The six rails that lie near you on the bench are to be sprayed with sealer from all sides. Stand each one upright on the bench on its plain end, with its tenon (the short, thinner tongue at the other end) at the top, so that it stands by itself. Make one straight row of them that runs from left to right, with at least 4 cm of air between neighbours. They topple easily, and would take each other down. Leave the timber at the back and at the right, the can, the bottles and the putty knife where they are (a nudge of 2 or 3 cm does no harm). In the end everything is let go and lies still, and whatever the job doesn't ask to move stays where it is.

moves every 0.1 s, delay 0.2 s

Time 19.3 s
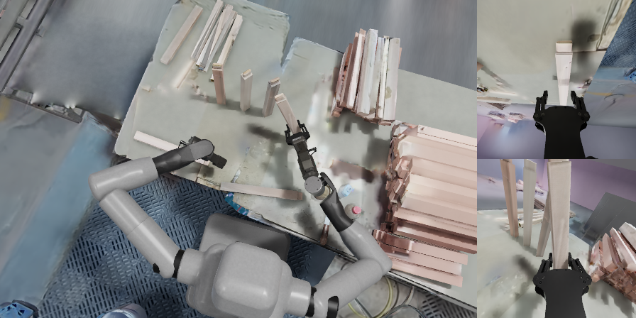C577 R556813363485509598596476516036e611807231 L446844336468593516463503407061e404755286

R507509536512516518490e449533521 L497506499
R505516524508513515490 L499505498e507487502
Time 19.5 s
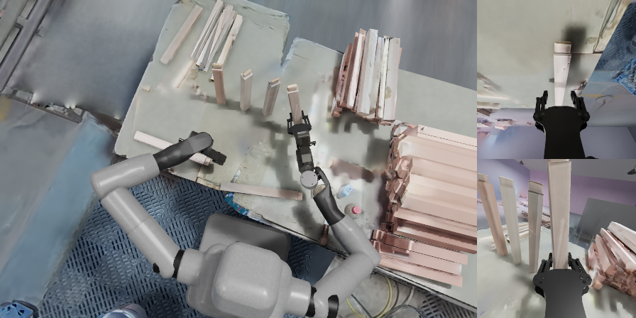C577 R557811369493500600598484507036e604812234 L445845336468594513465501406061e404755287

R503517513504509509490 L499503498e508483502
R503509506503505505490 L497499502
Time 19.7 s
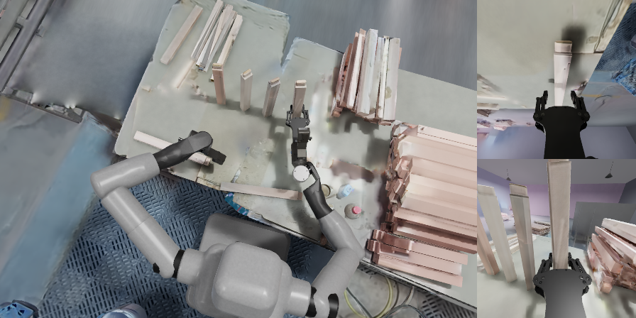C577 R558816375505493600600497495036e594818238 L445847335468594512465501406061e406752287

R501505502501502502490 L499500500
R501501501
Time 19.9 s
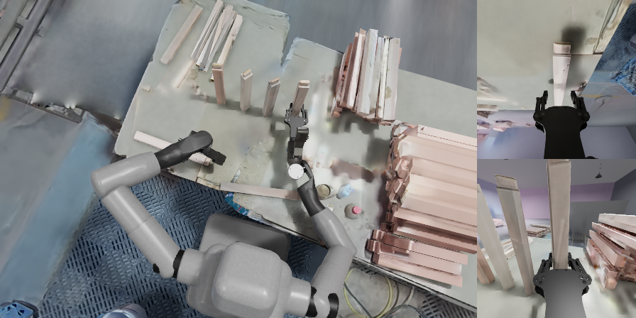C577 R559817376508492599600499492036e592819239 L445846336468594513465501406061e406751287

Le503495501
R500497501 Le503495501
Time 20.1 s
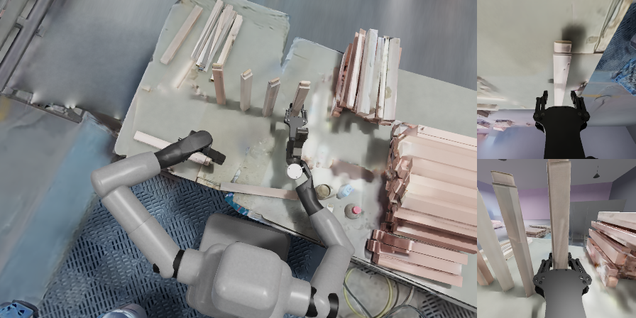C577 R559818376508492599600499492036e591819239 L445846336468594513465501406061e406750287

R500497500
R500497500
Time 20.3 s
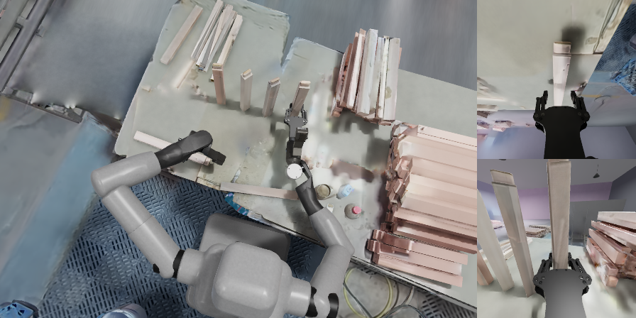C577 R559818376508492599600499492036e591819239 L445847336468594513465501406061e407750287

R500497500
R500498500
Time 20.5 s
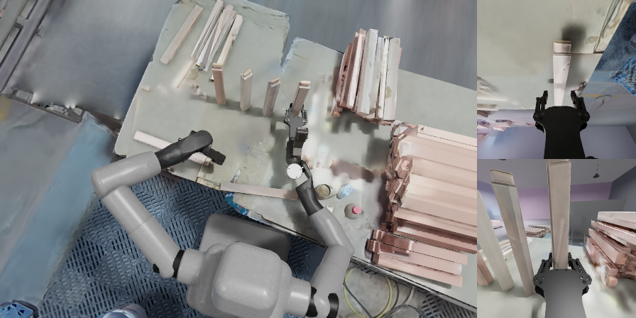C577 R559818376509492599600499491036e591819239 L445847336468594513465501407061e407749287

hold
hold
hold
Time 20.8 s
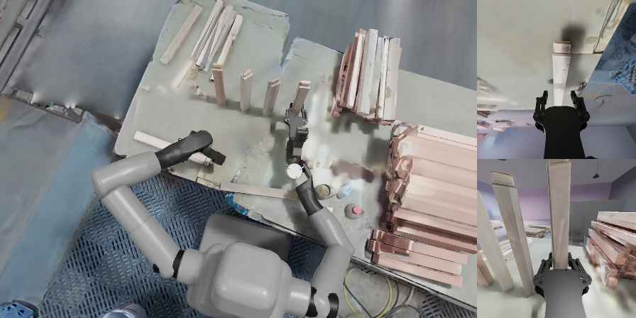C577 R559818376508492599600500491036e591819239 L445847336468594513465500406061e407749287

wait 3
R500504500 L499506500
R500508500 L499512499
R500513500 L497519498
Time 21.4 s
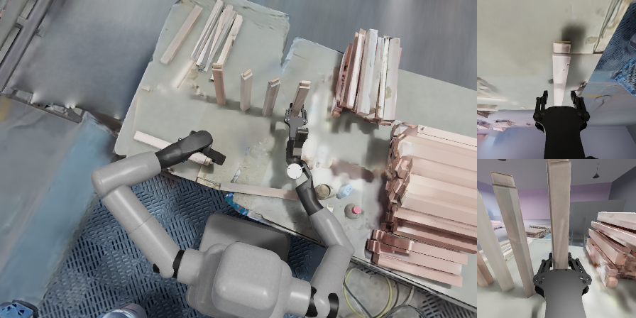C577 R559817376509491599600500491036e591820239 L445847336468594513464501407061e407750287

R499514500500499500490 L496522499
R499512499 L496520499
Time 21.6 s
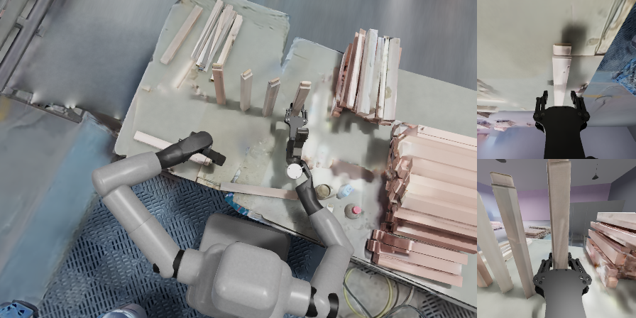C577 R559819376509491599600500491036e590820239 L445852336468594513464501407061e407752288

R499510499 L497517500
R499508500 L498511500499499500495
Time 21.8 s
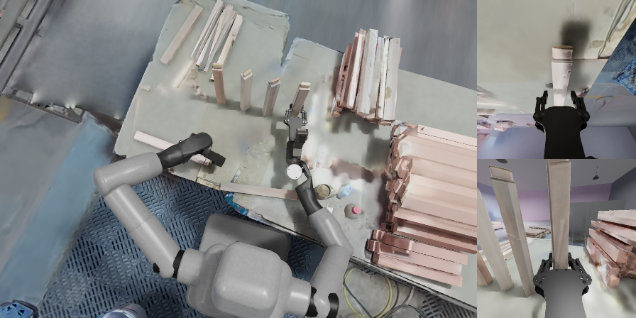C577 R559821376508490599600500492036e590820239 L444855336468594513464501407061e407753289

R499507500 L498507500499499500495
R499506500499500500527 L499504501500500500460
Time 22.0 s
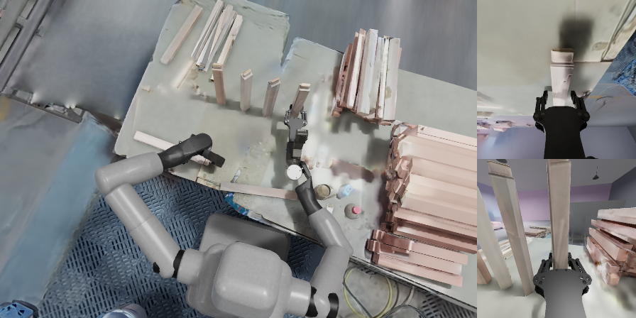C577 R559822376508490599600500492036e590820239 L444858336468594512465500406058e408754289

R498505499499500500527 L500502501500500500460
R498504499500500500523 L500501500500500500460
